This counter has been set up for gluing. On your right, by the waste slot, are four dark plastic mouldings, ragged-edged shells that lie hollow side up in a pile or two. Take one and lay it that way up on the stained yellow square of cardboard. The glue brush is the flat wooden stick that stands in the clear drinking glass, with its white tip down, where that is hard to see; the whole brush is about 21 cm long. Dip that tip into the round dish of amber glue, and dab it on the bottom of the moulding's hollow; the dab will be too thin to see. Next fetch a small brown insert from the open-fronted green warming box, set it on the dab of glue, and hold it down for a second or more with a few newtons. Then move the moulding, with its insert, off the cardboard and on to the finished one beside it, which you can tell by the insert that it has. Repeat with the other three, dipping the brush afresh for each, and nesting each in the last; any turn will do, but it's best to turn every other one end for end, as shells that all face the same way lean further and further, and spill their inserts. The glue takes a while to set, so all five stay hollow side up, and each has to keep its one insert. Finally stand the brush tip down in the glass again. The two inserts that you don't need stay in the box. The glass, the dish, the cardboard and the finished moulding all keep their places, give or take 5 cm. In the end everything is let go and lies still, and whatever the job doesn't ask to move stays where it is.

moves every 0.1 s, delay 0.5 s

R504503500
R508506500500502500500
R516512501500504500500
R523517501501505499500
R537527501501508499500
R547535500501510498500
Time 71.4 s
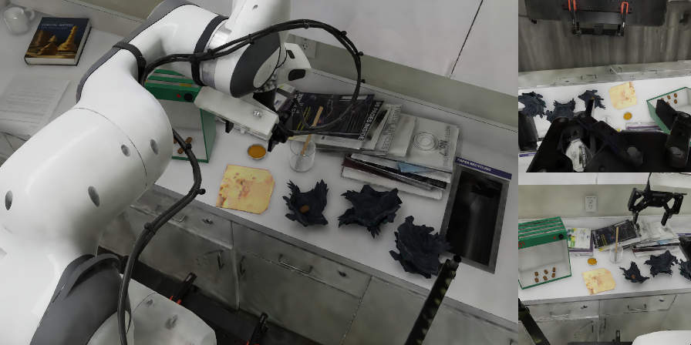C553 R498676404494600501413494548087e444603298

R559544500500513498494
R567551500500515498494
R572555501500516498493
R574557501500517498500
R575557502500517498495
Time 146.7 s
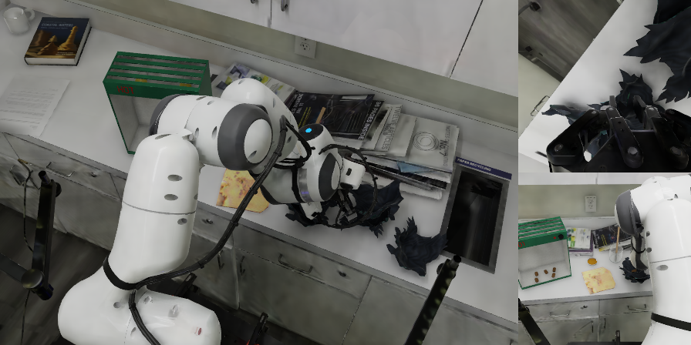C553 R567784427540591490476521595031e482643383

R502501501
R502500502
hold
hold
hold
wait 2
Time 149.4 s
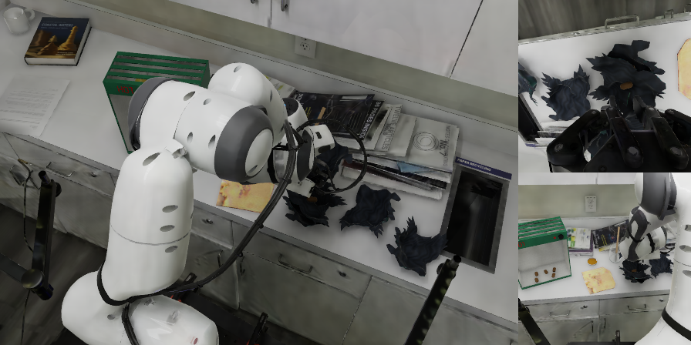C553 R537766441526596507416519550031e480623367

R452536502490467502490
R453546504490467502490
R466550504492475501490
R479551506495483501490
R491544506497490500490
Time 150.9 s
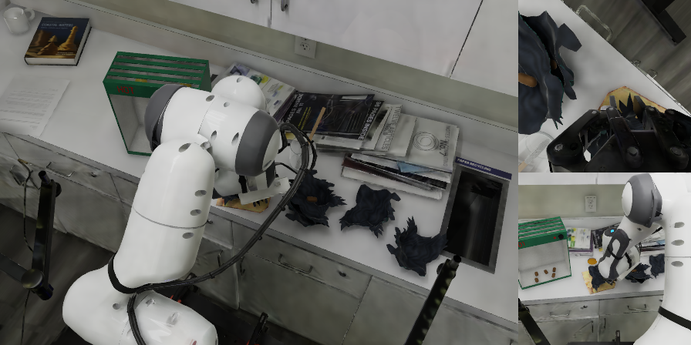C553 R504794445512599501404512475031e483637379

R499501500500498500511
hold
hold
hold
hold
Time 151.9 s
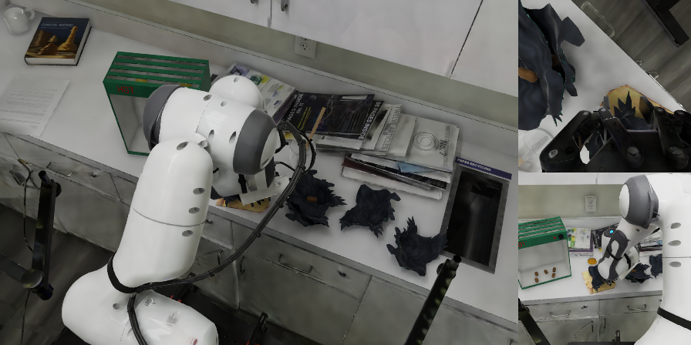C553 R504794446513599502405513472048e482638380

hold
hold
hold
hold
hold
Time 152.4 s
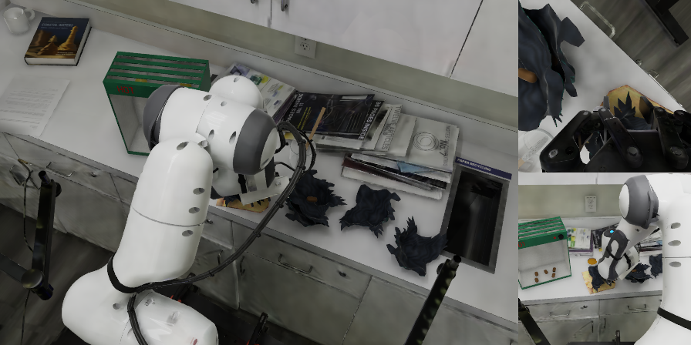C553 R504794446513599502405513472048e482638380

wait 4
R498491499
R497482499
R498469501500501500500
R500457503501502500500
R509454510503508500500
R518456515505513501500
R531460526508520501500
R539464536510525502500
R546464548512530502494
R549465557514532502494
R551466562515534502492
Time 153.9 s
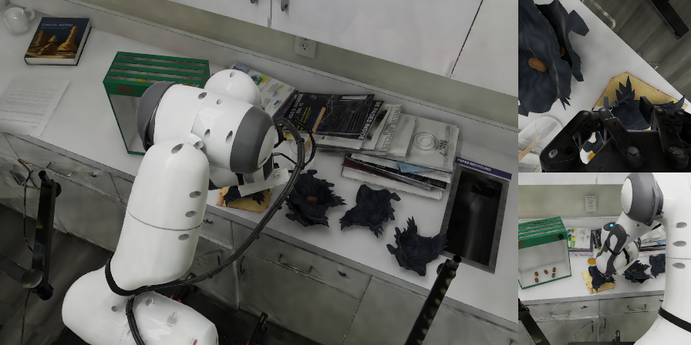C553 R504786451512599506404513477048e481634377

R552469564515534503500
R552473564515534503495
R552476563514533503500
R547485557512531502500
R541492552511528502500
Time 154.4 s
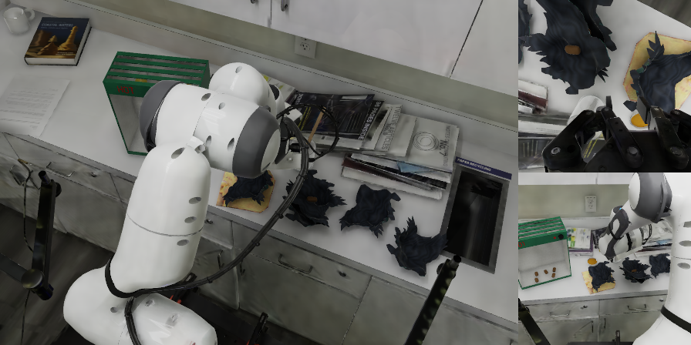C553 R519771466514597518401512509041e483632374

R531508544507520502500
R525521537503513501500
R519526527501508501500
R516527520499505500500
R511519513499504500500
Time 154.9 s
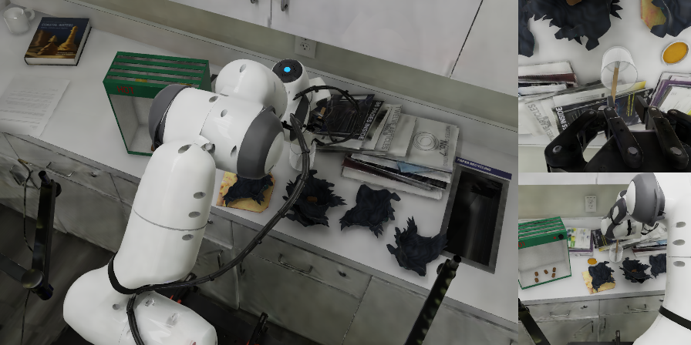C553 R538758486521593531412503548036e485637378

R508511509499504500500
R506505506499504500500
R505502504498503500500
R504501502498503500500
R504502501498503501500
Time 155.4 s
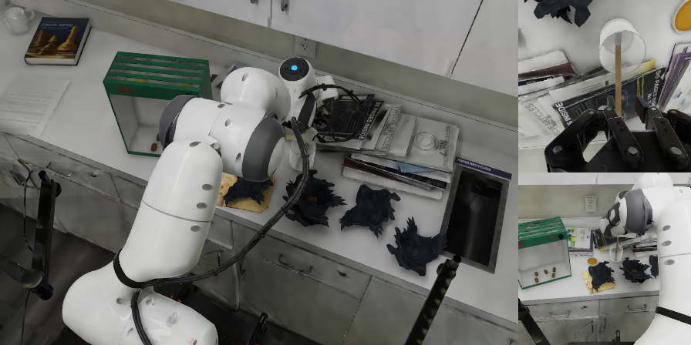C553 R544764496523591534418499558036e486648384

R503502501498503500500
R502502501
R501502501
hold
hold
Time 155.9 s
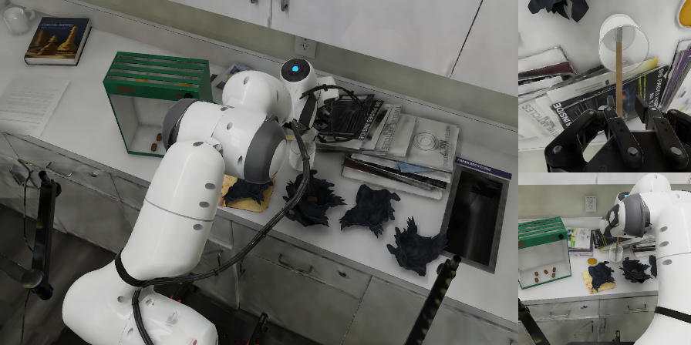C553 R546765498524591534419499559036e487651385

hold
R501499498
hold
hold
hold
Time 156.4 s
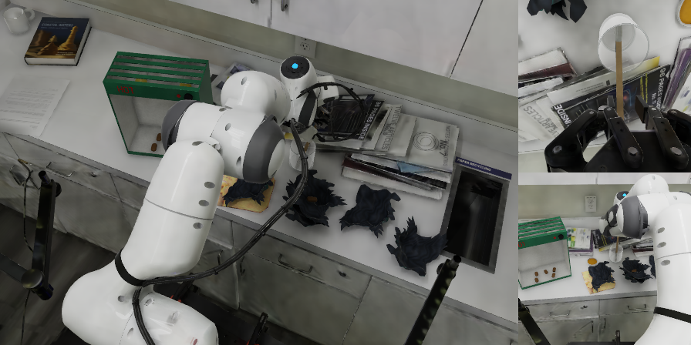C553 R546766498524592532421500561036e486652386

R502507502
R504515505
R506522507
R508526510
R508525511
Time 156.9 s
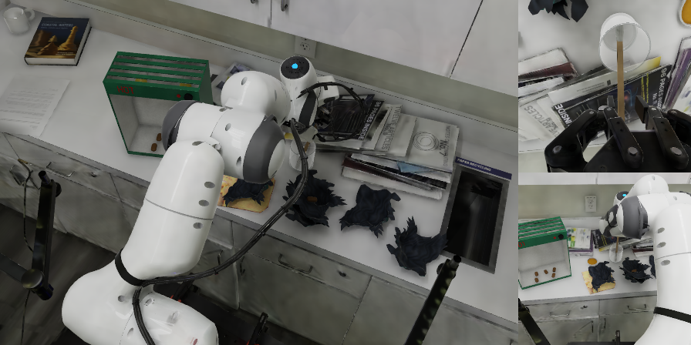C553 R546766498525592532420501561036e486653386

R509523511
R507515510
R505508508
R504503506
R503501504
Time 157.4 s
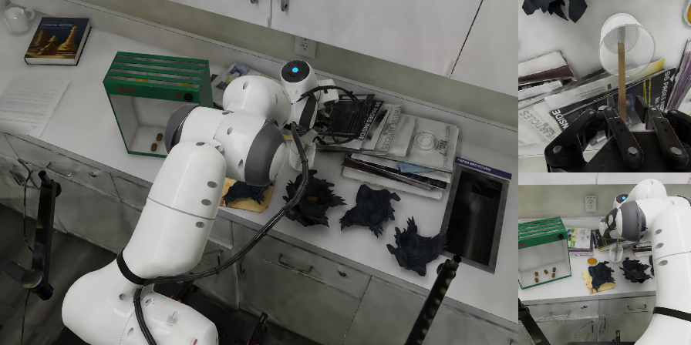C553 R547771499525592531420501561036e487657387

R502501502
R502501502
R501502501501500501464
R500502501501500501464
R499501501501500501466
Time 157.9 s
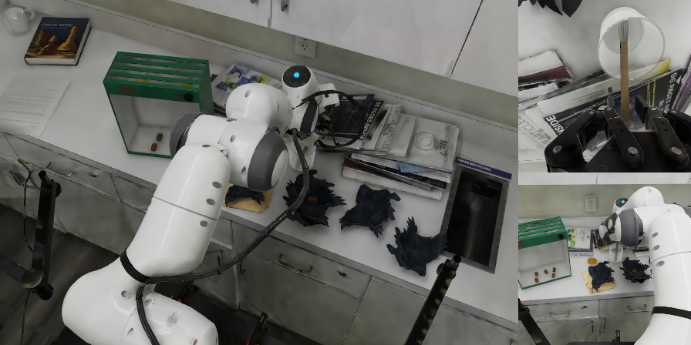C553 R549776501525592531420501561036e488663389

R498500501501499501476
R498499501501499501485
R498499501501499501488
R499499501500499500488
R499499501500499500488
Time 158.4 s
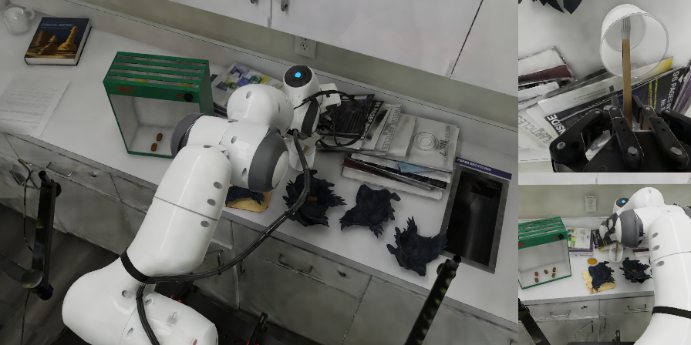C553 R550776501525592531421501561019e488663389

hold
hold
hold
hold
R501491501
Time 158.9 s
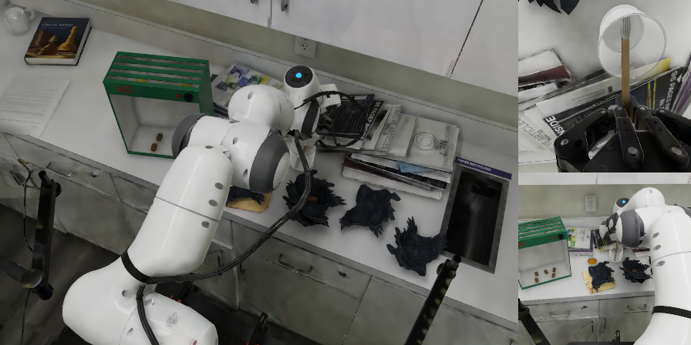C553 R549776502524592532421500561012e489664389

R503482503
R503469504
R503458503500500499490
R501444500502501498490
R499435497503501497490
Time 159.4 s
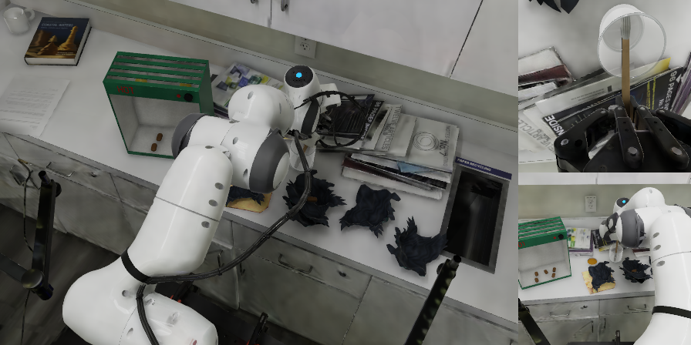C553 R549776502524592532420500560012e489663389

R494434490503501496490
R490436485504501496490
R480449477503501496490
R471461471502501497490
R459479467501502498490
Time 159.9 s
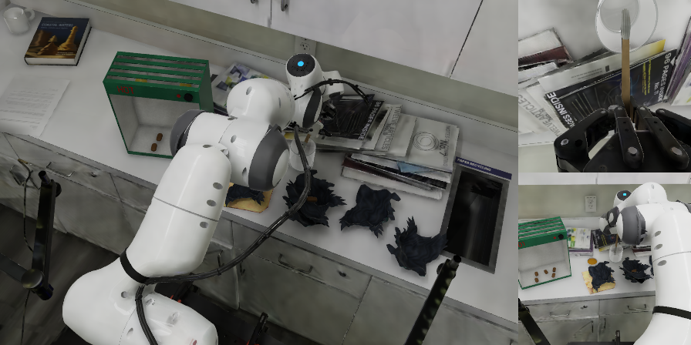C553 R551764507526589536420499560012e488659388

R450490466501503499490
R446506475501503499490
R446516485501503498490
R448527503501503499490
R451533519
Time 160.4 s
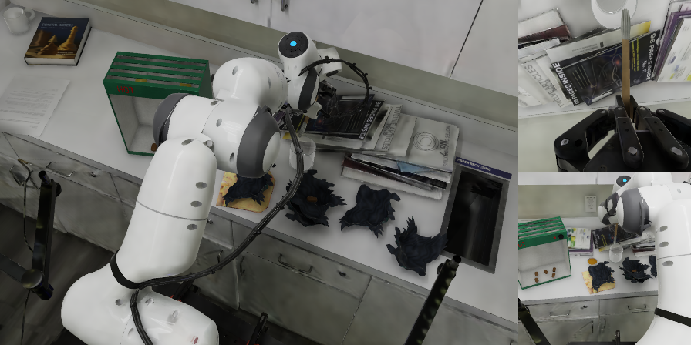C553 R547744507529586542419499558012e483645384

R462535532499503500490
R473536540498502501490
R488539536498503500490
R497541530499503500490
R502537520500504500490
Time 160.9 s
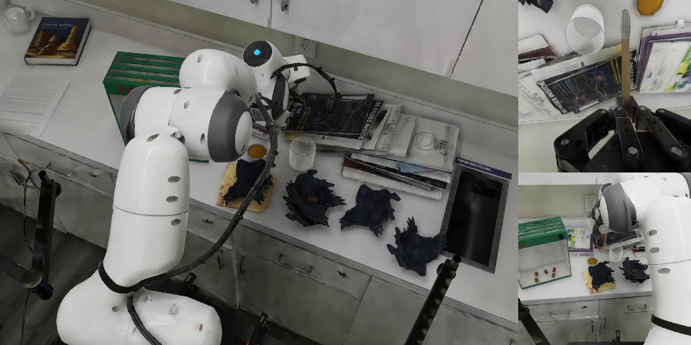C553 R527749505530586542419500559012e472640385

R503531513501503500490
R503518508501503500490
R504507506501503500490
R504500505501503500490
R504498504501504500490
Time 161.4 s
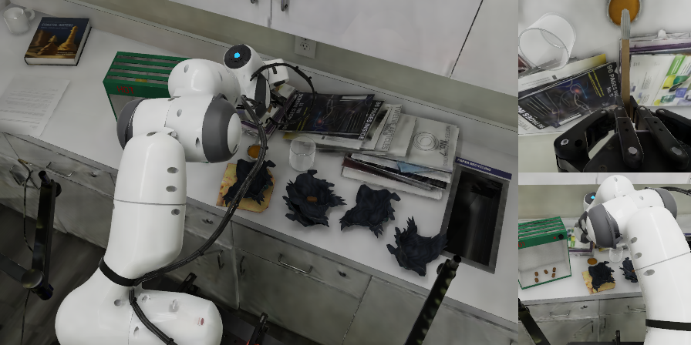C553 R516762515529587540418500558012e467652392

R504499502501504500490
R503500500501504500490
R503501499
R502501499
hold
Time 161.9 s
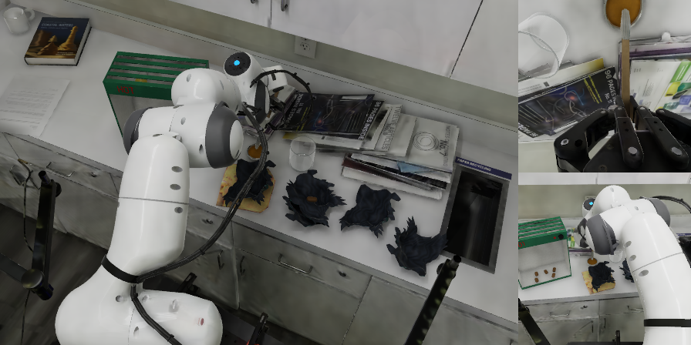C553 R516768517529587540418501558012e468659394

hold
hold
hold
hold
hold
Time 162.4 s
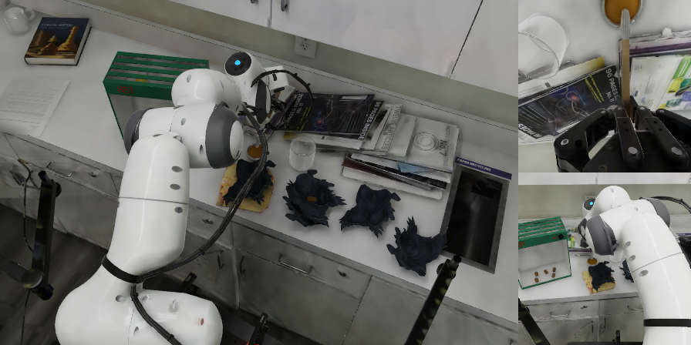C553 R517768517530587540420499561012e468660394

hold
hold
hold
hold
R501505501
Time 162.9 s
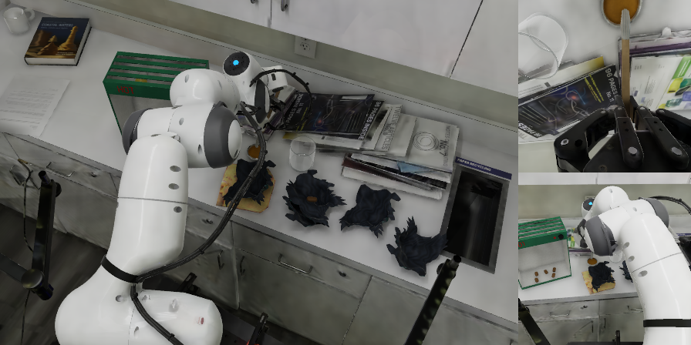C553 R516768518530587540421500561012e467660395

R502511502
R502515502
R502517503
R503516503
R503515504
R503513504
R502514504
R501513503
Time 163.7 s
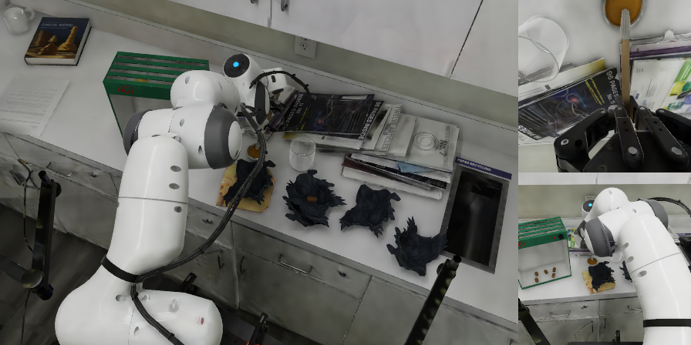C553 R517771517531587539421501561012e467661395

R501512502
R500511501
R500511500
R499502499
R499493499
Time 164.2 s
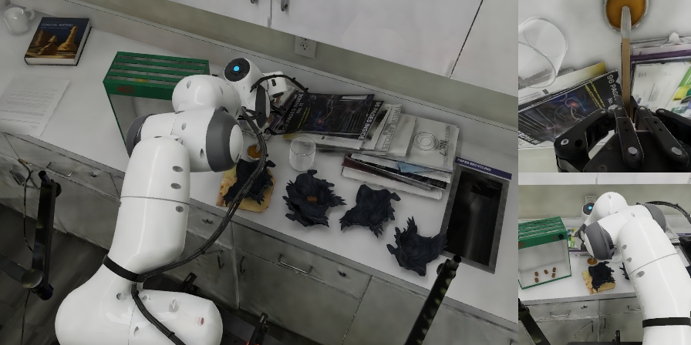C553 R517774518531587539421501561012e468665396

R498478498
R498464497
R494457489500495501490
R489456478499490501490
R480460458498482501490
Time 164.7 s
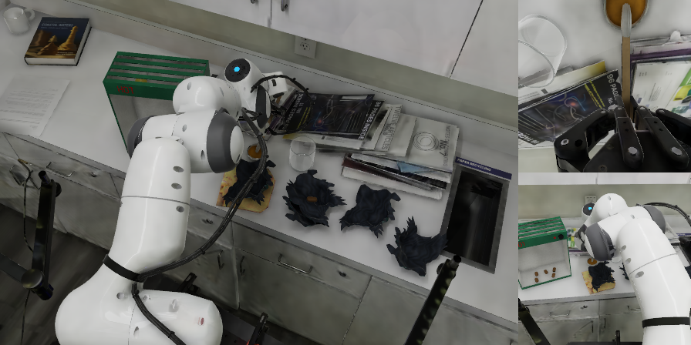C553 R518775518531587539421501561012e468665396

R472464444498475502490
R466465433499471502490
R463464426499469502490
R464468430499470501490
R466472436499471500490
R473488450500479499490
